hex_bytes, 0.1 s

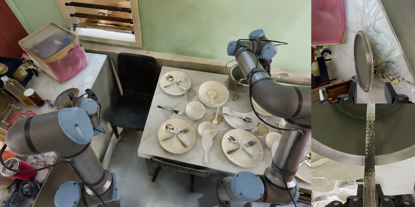R 684 864 764, 51 82 -24, 42 0 91, 20. L -527 908 631, -61 60 53, 45 80 -39, 42. Camera 1075, -2 83 55, 100 3 0

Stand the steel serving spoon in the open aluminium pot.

8008008008008008007C4800800800800800800851
